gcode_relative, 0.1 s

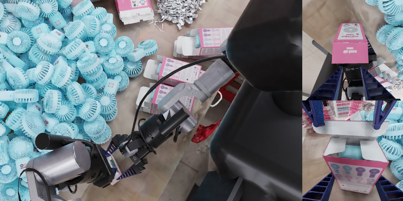R 298 234 75, 35 87 -34, 93 -37 -1, 78. L 291 226 185, -14 -23 -96, 86 -51 0, 42. Camera 129 268 1113, 16 -27 -95, -86 -51 0

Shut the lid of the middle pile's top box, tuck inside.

T1 G91 G1 X0.0 Y0.0 Z0.0 A0.0 B0.0 C0.0 S36.8
T2 G91 G1 X3.7 Y8.4 Z1.0 A0.7 B-0.1 C-0.1 S41.4
